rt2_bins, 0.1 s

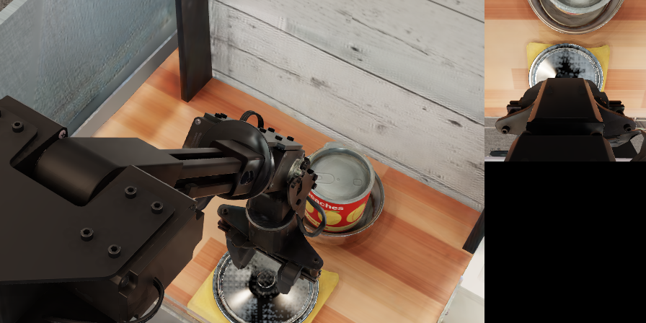R 248 18 43, 1 0 -100, 6 -100 0, 34. Camera 2 -137 628, 45 33 -83, 59 -80 0

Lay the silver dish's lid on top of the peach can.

0 127 127 126 128 128 128 75
